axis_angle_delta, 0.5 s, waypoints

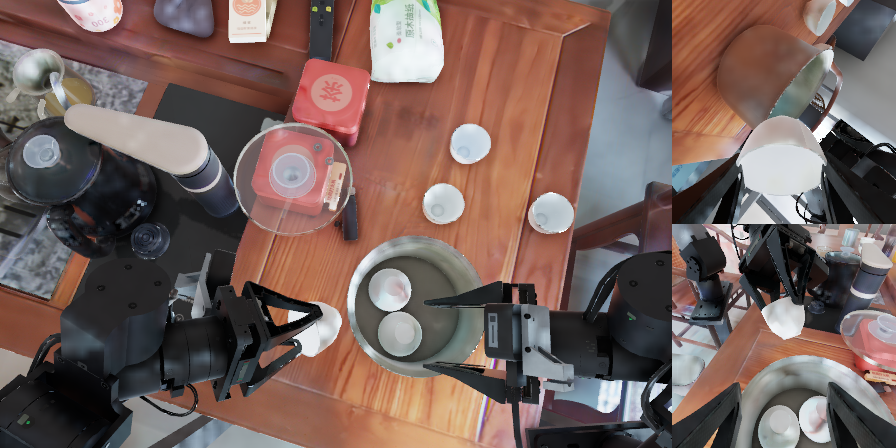R 166 -67 173, 11 92 -36, 99 -10 6, 57. L 179 71 148, 12 -86 -50, 55 -36 75, 54. Camera 173 38 630, 24 -2 -97, -6 -100 1

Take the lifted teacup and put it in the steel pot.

right position: -0.3 0.5 6.0; rotation: 0.95 0.12 0.30 22.2; gripper: 5.7
left position: -0.6 -3.0 6.0; rotation: -0.67 -0.59 -0.45 30.8; gripper: 4.7
